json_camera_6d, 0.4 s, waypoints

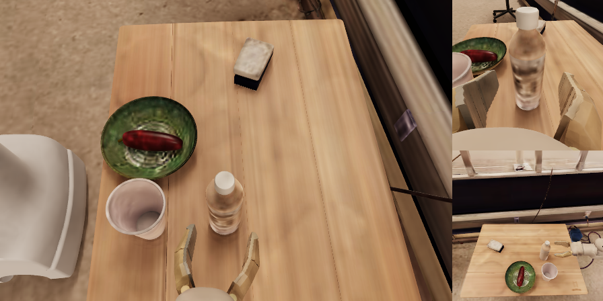R -7 132 542, 6 -68 73, 100 7 -2, 109. Camera 685, 0 -46 -89
{"arm": {"position": [-0.007, 0.132, 0.542], "rotation": [0.031, -0.729, -0.684, 0.998, 0.066, -0.024], "gripper": 0.109}}

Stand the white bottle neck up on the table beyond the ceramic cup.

{"arm": {"position": [-0.007, 0.130, 0.490], "rotation": [0.024, -0.735, -0.678, 0.997, 0.063, -0.033], "gripper": 0.112}}
